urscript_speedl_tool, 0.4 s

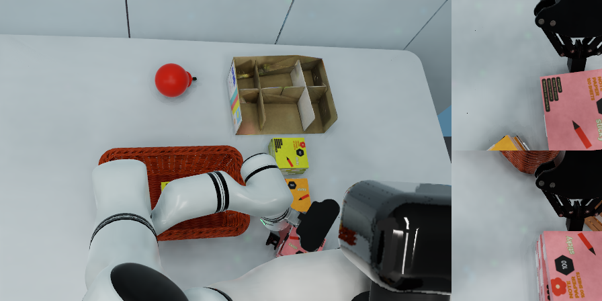R 350 887 148, -39 85 36, 52 -12 85, 0. L 263 885 195, 35 94 -5, -52 15 -84, 0. Camera 928, 14 91 40, 99 -15 0

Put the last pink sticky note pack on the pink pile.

speedl(in_tool([-0.036, -0.001, -0.008, 0.01, -0.06, 0.00]), a=5) # right
rq_move(255) # right
speedl(in_tool([-0.033, 0.001, -0.004, 0.00, -0.06, 0.01]), a=5) # left
rq_move(255) # left
